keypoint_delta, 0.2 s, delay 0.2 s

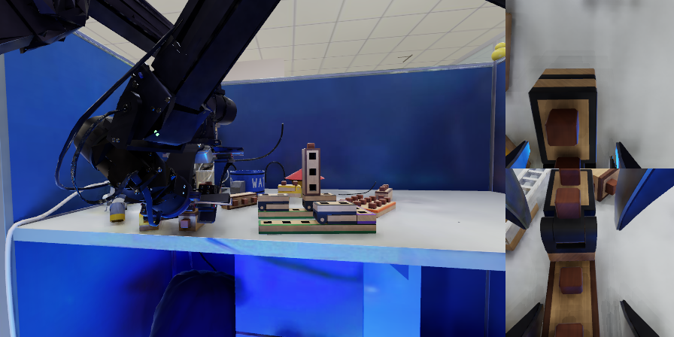R -106 100 420, 15 49 86, 98 -1 -17, 49. L -102 62 477, 1 100 -1, 99 -1 -15, 55. Camera 124, 0 4 100, 100 1 0

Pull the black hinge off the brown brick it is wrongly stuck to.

R499505509491501500500502501 L499508498496500504504500503
